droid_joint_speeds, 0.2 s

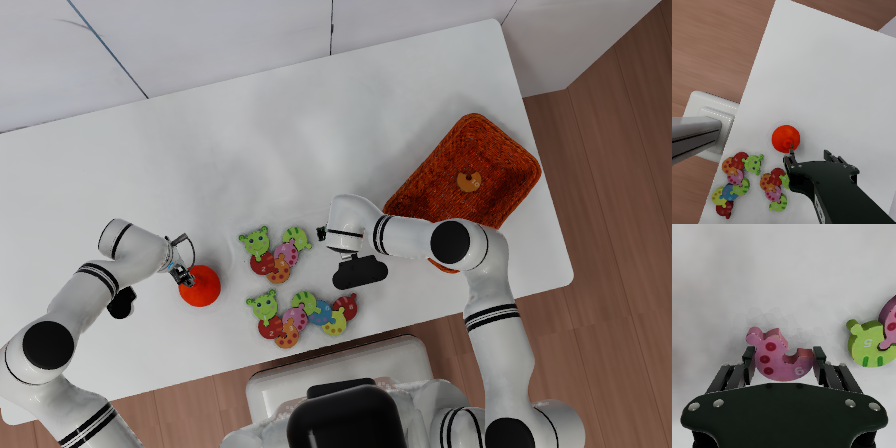R joints 82 101 8 60 -91 50 67, 364 -72 45, 12 0 -99, 0 100 0, 49. L joints -78 -66 -1 -75 -116 51 32, 359 236 139, 0 1 -100, 95 32 0, 63. Camera 198 -24 1417, 13 -3 -99, -22 -97 0

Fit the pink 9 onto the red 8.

[0.26, 0.13, -0.25, 0.78, -0.51, -0.04, 1.89, 0.39, 0.00, 0.00, 0.00, 0.00, 0.00, 0.00, 0.00, 0.01]
